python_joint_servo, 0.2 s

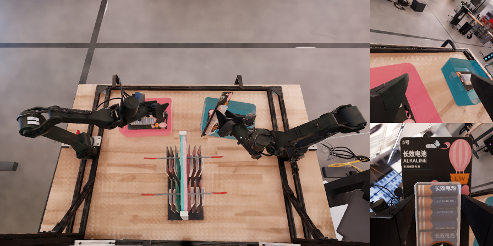R joints 13 71 31 39 65 43, 88 -133 267, 80 60 0, 45 -59 -67, 56. L joints 21 77 33 18 -19 -44, 188 124 162, 61 -68 -40, -45 -72 53, 79. Camera -312 -7 1026, 42 2 -91, 1 -100 -1
right.servo_j([0.224, 1.248, 0.548, 0.673, 1.136, 0.748])
right.gripper.move(0.056)
left.servo_j([0.374, 1.337, 0.568, 0.311, -0.336, -0.772])
left.gripper.move(0.079)

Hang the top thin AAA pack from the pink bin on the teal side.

right.servo_j([0.262, 1.191, 0.507, 0.657, 1.107, 0.695])
right.gripper.move(0.015)
left.servo_j([0.405, 1.317, 0.587, 0.217, -0.270, -0.692])
left.gripper.move(0.080)
